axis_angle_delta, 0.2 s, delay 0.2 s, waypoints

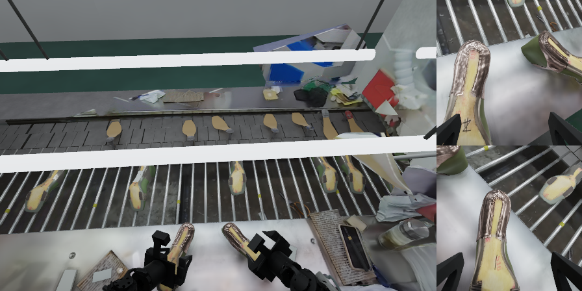R 338 -66 177, 63 39 -67, 70 -65 27, 83. L 313 181 170, 57 -44 -70, -35 -89 29, 82. Base. Camera 157 62 900, 63 -1 -78, -1 -100 0

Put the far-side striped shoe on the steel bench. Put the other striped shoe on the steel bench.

right position: -0.4 -0.5 0.3; rotation: 0.65 0.18 0.73 0.5; gripper: 8.4
left position: -0.8 -0.5 0.1; rotation: -0.52 -0.72 0.47 0.6; gripper: 8.4
base: 0.0 0.0 -0.1
